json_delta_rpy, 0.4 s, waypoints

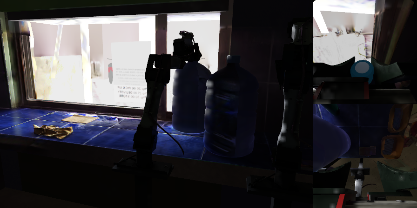R 275 -294 327, 49 -1 -87, 0 -100 1, 87. L 624 159 446, 90 -32 31, -33 -94 -1, 54. Camera -852 -73 475, 93 30 -22, 31 -95 0

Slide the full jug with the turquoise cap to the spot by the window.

{"right": {"position": {"x": 0.1, "y": 0.2, "z": 0.2}, "rotation": {"roll": 0.0, "pitch": -0.1, "yaw": 0.0}}, "left": {"position": {"x": 7.1, "y": -5.8, "z": 5.4}, "rotation": {"roll": -1.5, "pitch": -1.9, "yaw": 9.0}, "grip": 0.16}}
